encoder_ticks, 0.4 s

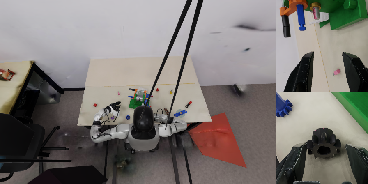R joints -28 -57 60 -32 64 20 -7, 190 0 22, 29 77 -57, 80 -52 -29, 48. L joints 20 73 20 -8 9 -45 -28, 251 202 136, 62 -63 -46, -44 21 -87, 34. Camera -179 24 1119, 49 2 -87, 1 -100 -1
1731,1398,2728,1678,2776,2280,1966,48,2270,2879,2281,1957,2155,1535,1733,34

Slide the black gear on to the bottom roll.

1785,1238,2672,1623,2816,2202,2055,48,2155,2955,2065,1852,2022,1684,1635,53
